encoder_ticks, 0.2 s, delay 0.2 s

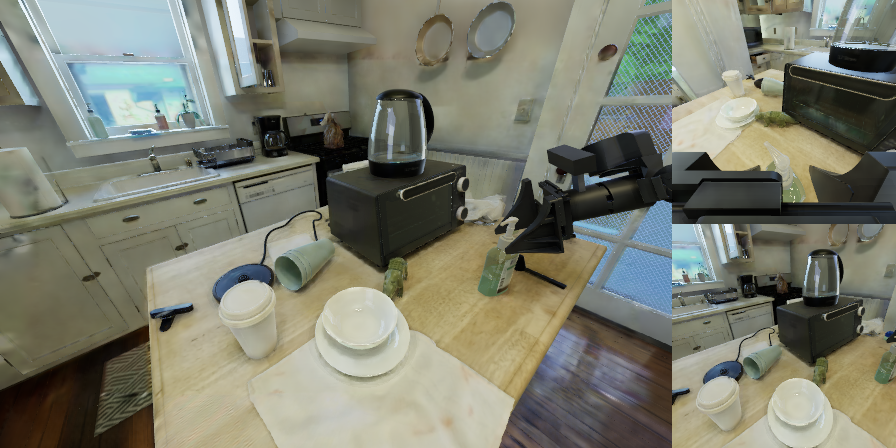R joints -21 93 57 1 -49 -27, 422 -42 126, 78 51 -37, 54 -84 -1, 74. Camera 308 472 398, 71 -54 -46, -63 -77 -7
1804,3102,2697,2062,1486,1745,74

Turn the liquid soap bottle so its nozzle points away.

1804,3102,2697,2063,1486,1747,0
